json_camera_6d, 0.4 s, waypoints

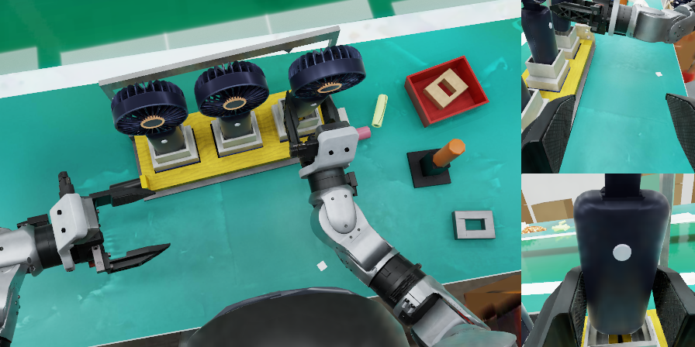R 59 -104 667, -22 -96 17, 96 -19 19, 40. L -130 57 600, 91 -21 35, 33 89 -33, 65. Camera 731, 0 -25 -97
{"right": {"position": [0.059, -0.104, 0.667], "rotation": [0.146, -0.208, -0.967, 0.964, -0.189, 0.186], "gripper": 0.040}, "left": {"position": [-0.130, 0.057, 0.600], "rotation": [0.243, -0.413, -0.878, 0.329, 0.886, -0.326], "gripper": 0.065}}

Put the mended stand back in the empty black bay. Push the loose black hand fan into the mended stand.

{"right": {"position": [0.062, -0.099, 0.669], "rotation": [0.144, -0.205, -0.968, 0.962, -0.198, 0.185], "gripper": 0.000}, "left": {"position": [-0.130, 0.057, 0.601], "rotation": [0.243, -0.413, -0.878, 0.330, 0.886, -0.325], "gripper": 0.066}}
